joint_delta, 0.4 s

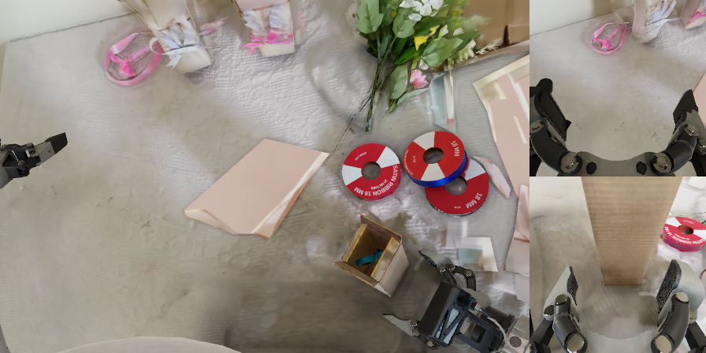R joints -128 -56 90 -99 -97 -36 -38, 204 -174 61, 55 81 -19, 82 -57 0, 96. L joints 84 -84 -116 -119 59 -35 -69, 457 332 234, 80 -25 -55, -31 -95 -1, 121. Camera 122 -218 855, 31 27 -91, -5 -95 -30

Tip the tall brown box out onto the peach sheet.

R532476486489512494541479
